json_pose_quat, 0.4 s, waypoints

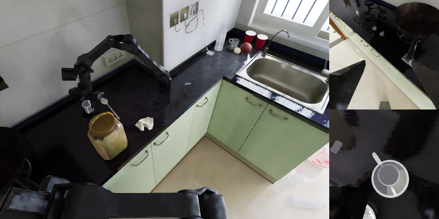R 435 -229 33, 10 42 -90, 95 -31 -4, 54. L 345 380 280, 75 -2 -67, -2 -100 0, 86. Camera 23 465 792, -1 -65 -76, -100 3 -1
{"right": {"position": [0.435, -0.229, 0.033], "rotation": [0.144, -0.792, -0.570, -0.164], "gripper": 0.054}, "left": {"position": [0.345, 0.380, 0.280], "rotation": [0.006, 0.913, -0.008, 0.408], "gripper": 0.086}}

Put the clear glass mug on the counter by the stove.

{"right": {"position": [0.434, -0.228, 0.047], "rotation": [0.143, -0.793, -0.570, -0.163], "gripper": 0.042}, "left": {"rotation": [0.006, 0.913, -0.008, 0.409]}}
